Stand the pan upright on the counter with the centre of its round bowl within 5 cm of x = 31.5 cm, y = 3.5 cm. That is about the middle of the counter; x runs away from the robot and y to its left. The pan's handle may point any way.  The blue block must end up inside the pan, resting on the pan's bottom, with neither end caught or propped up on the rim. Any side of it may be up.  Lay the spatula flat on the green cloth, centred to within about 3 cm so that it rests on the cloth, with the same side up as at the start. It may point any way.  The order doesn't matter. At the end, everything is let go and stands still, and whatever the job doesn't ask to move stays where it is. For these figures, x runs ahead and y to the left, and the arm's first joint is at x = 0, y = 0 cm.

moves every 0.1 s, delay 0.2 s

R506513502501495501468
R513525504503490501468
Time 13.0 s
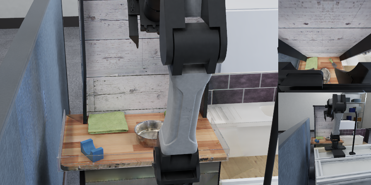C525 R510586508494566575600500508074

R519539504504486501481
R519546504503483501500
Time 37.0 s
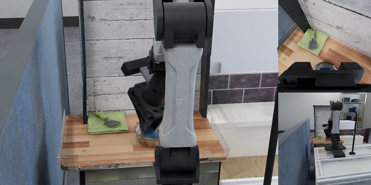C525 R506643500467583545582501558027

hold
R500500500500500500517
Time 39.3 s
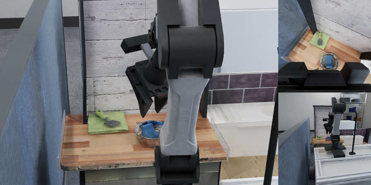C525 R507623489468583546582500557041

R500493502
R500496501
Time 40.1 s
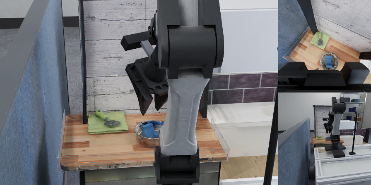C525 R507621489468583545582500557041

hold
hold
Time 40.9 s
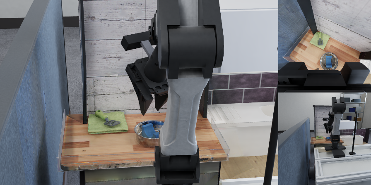C525 R507621489468583545582500557041

hold
hold
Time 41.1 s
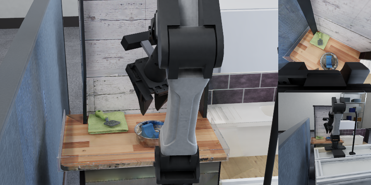C525 R507621489468583546582500557041

done
